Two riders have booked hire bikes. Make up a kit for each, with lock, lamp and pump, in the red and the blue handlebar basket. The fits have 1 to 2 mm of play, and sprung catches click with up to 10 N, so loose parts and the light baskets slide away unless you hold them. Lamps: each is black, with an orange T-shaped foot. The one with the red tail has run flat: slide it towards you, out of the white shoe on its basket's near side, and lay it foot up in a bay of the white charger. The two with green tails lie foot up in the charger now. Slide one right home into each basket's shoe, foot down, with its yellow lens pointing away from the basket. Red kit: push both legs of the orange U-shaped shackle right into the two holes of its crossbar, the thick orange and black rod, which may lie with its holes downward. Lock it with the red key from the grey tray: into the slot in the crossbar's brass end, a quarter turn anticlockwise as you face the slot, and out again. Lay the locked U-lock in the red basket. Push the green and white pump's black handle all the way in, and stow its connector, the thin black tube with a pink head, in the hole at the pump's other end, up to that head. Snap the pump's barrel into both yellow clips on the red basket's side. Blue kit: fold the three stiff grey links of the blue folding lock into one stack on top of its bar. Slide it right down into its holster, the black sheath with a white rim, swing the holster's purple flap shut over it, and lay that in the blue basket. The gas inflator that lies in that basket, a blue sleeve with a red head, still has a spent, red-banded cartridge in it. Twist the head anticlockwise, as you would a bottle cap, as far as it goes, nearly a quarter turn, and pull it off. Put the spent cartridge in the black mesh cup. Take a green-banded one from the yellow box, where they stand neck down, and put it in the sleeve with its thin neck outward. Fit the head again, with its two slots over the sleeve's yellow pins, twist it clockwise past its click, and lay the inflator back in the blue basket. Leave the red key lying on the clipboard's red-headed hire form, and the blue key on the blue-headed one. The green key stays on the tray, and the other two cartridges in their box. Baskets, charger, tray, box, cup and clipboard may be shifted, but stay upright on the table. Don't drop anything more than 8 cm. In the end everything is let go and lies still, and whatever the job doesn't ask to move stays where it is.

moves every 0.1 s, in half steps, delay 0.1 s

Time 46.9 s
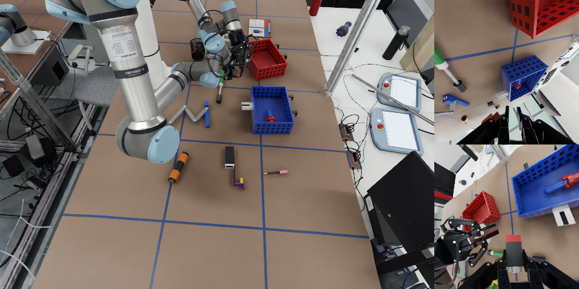C555 R518707514526580555484560421035 L533707523530552420587450500021

R495398680597512554490 L437400698471516449500
R496400678597512554490 L437400698473516450500
R496400678597512554490 L437402698473516450500
R496398678599512553490 L437402698473514450500
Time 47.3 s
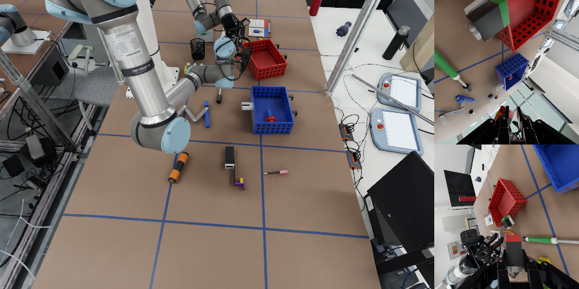C555 R518695536515555582464580452035 L526695547534536413575434502021

R495408664591510549490 L445412679475514454500
R493414650584510546490 L453420659478512460500
R495438606561506533490 L468442615484508472500
R496458569538504523490 L480462573489504481500
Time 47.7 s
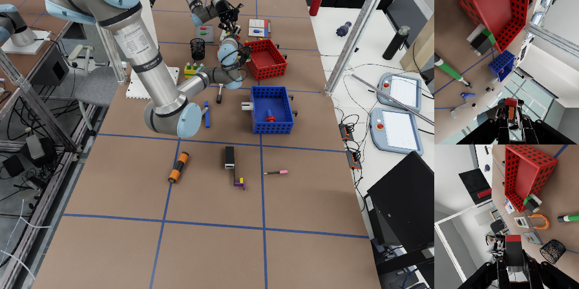C555 R517684556511524596446583485035 L519685568534521408562421505021

R497476539521502512490 L488478541495502491500
R498488519511500506490 L494488521
R500496510 L497494510
R501498506 L499496504
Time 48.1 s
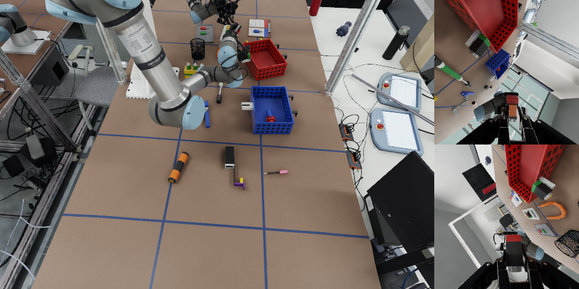C555 R517681560511516598442581493035 L518683573534517407559419506021

hold
hold
hold
hold
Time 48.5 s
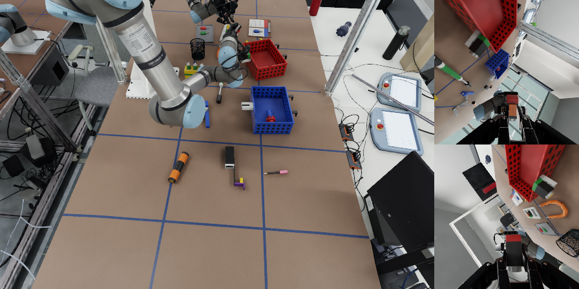C555 R517681561510515598442581494035 L518682573534517407558419506021

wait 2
L510504477500500500534
L518508455503500500534
L524512437503500500534
L529514426503500500534
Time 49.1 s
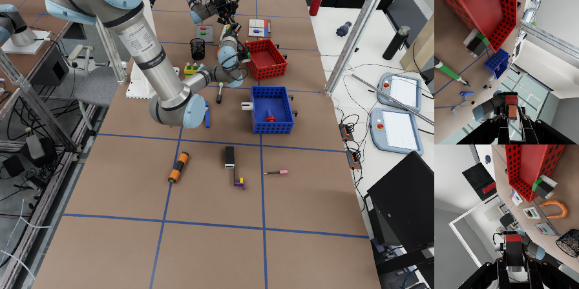C555 R517681561510515598442581493035 L519682570534517407558419506028

L525514430503500500527
L523514439501500498511
L516510457
L510508472
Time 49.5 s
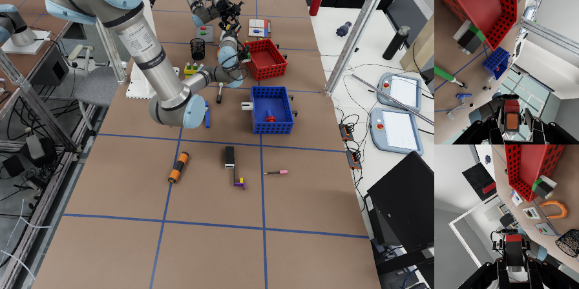C555 R517681560510515598442581493035 L522684562534518408558419506055

L504506485
L501506493
L500504497
L498504499
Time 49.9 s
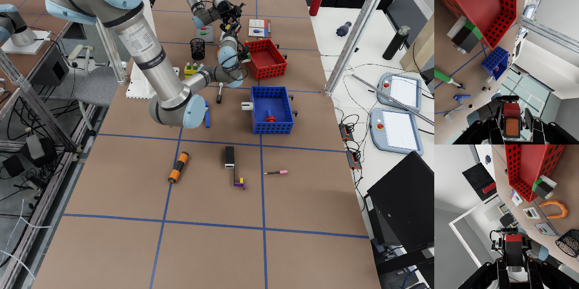C555 R517681560510515598442581493035 L523684560534518408558418506055

hold
hold
hold
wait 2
L500500500500500500460
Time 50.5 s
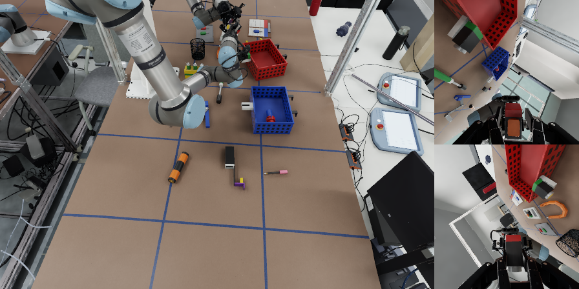C555 R517681560510515598442581494035 L523685560534518408558418505055

L500500500500500500460
L500498500500500500460
hold
L500498500500500500460
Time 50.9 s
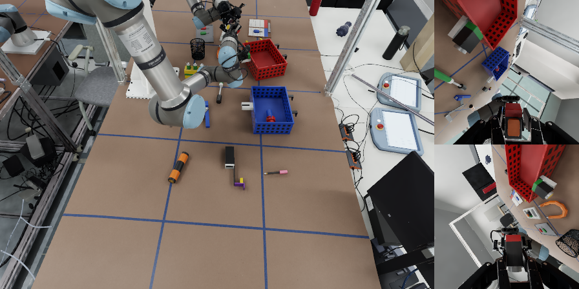C555 R517681560510515598442581493035 L523685560534518408558418506035

L500500500500500500466
L500500500500500500466
L500500500500500500466
hold
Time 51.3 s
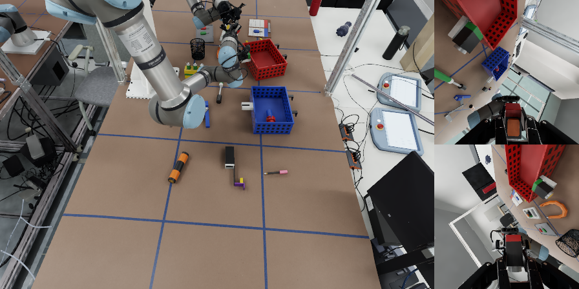C555 R517681560510515598442581493035 L523685560534518408558418506035

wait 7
R500500500500502500521
R500500500500502500520
R500500500500502500521
R498500499500500500521
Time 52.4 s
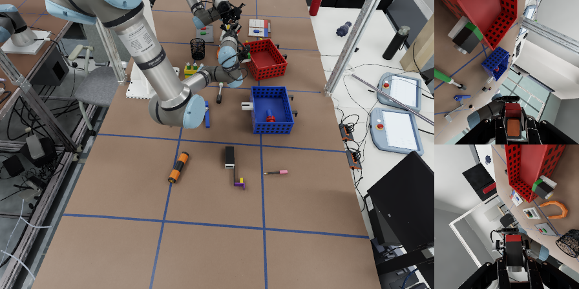C555 R517681560511515598442581494036 L523685560534518408558418506035

R498500499500500500520
R496504499
R496504499
R498504499
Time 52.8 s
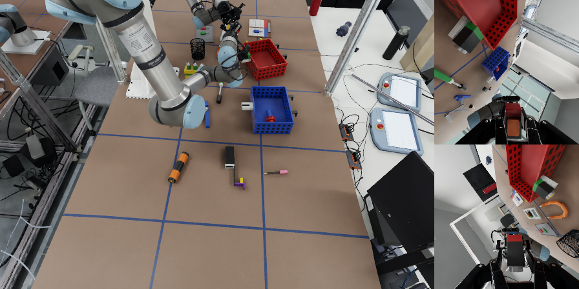C555 R517681560511515598442581494056 L523685560534518408558419505035

R498502499
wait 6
R498494470 L496498512
R495490439 L491496524
R490486413 L492512552514510498490
R491482393 L493530576527518496490
R492484414 L497556610547532489490
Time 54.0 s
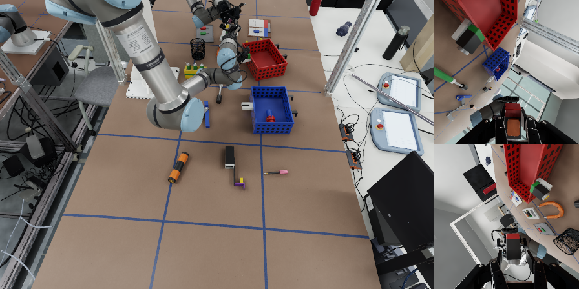C555 R516680553511515598442581494056 L522685563532520407558418502035

R495488439 L503580638562544486490
R497492465 L504596659575552483490
R501496483 L506606673583556482490
R502496491 L508612683586558482490
